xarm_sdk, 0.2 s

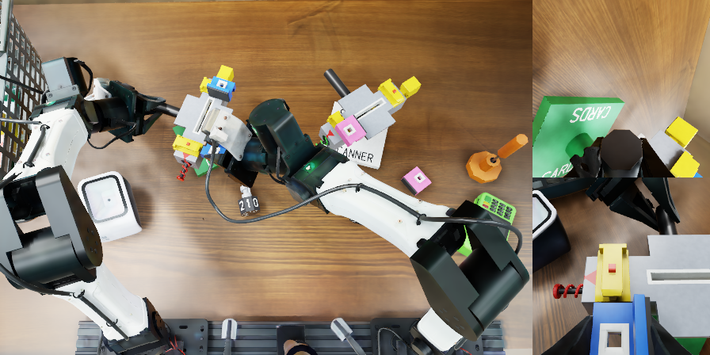R 327 132 147, 31 78 -55, 93 -37 1, 34. L 440 258 97, 49 -56 -67, 67 -26 70, 20. Camera 30 32 906, 30 1 -95, 0 -100 -1
right.set_servo_cartesian([326.9, 132.0, 146.8, 178.9, -56.8, 69.5])
right.set_gripper_position(282)
left.set_servo_cartesian([439.8, 258.2, 96.8, 133.6, 14.6, 54.2])
left.set_gripper_position(167)

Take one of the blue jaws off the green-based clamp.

right.set_servo_cartesian([325.2, 131.8, 148.1, 179.2, -57.0, 69.7])
right.set_gripper_position(245)
left.set_servo_cartesian([439.7, 258.2, 96.8, 133.5, 14.5, 54.1])
left.set_gripper_position(112)
